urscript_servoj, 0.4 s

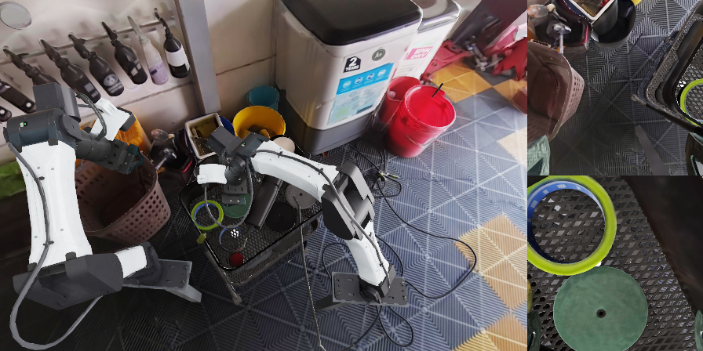R joints 57 125 108 -57 -12 -43, 241 120 95, -2 34 -94, 98 19 5, 97. L joints 22 68 84 -84 16 38, 231 353 272, 43 -12 -89, -32 -95 -2, 83. Camera -123 1 861, 48 1 -88, 7 -100 2
servoj([0.9934, 2.1890, 1.8918, -0.9905, -0.2017, -0.7479]) # right
rq_move(3) # right
servoj([0.3759, 1.1941, 1.4699, -1.4645, 0.2768, 0.6547]) # left
rq_move(40) # left

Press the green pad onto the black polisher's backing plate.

servoj([0.9950, 2.1997, 1.8697, -1.0081, -0.2365, -0.7475]) # right
rq_move(0) # right
servoj([0.3646, 1.1998, 1.4812, -1.4809, 0.3044, 0.6520]) # left
rq_move(38) # left
